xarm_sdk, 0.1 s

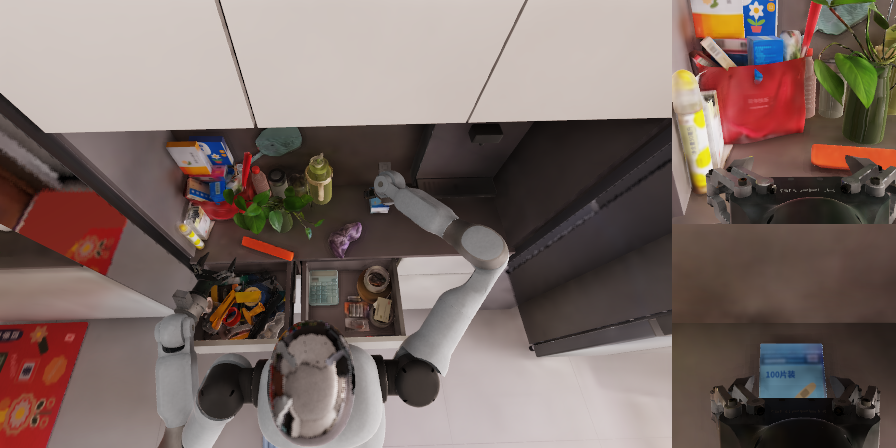R 681 -238 255, 45 -5 -89, -2 -100 4, 84. L 421 353 302, 93 -24 -27, -24 -97 2, 102. Camera -25 -36 1327, 48 -2 -88, -4 -100 0
right.set_servo_cartesian([680.6, -237.6, 254.6, 177.2, -26.9, -0.1])
right.set_gripper_position(704)
left.set_servo_cartesian([420.9, 353.5, 301.9, 175.3, -74.0, -9.3])
left.set_gripper_position(850)

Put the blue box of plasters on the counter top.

right.set_servo_cartesian([681.6, -238.1, 257.0, 176.9, -27.3, 0.0])
right.set_gripper_position(755)
